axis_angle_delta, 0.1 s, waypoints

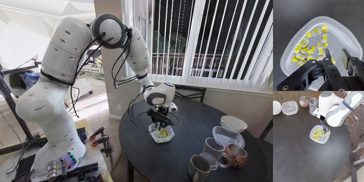R 535 -85 102, -4 11 -99, -32 94 12, 26. Camera 71 -507 663, 51 76 -41, 83 -56 -1

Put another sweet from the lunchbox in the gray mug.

position: 0.3 -0.2 -2.9; rotation: 0.74 0.19 0.64 0.4
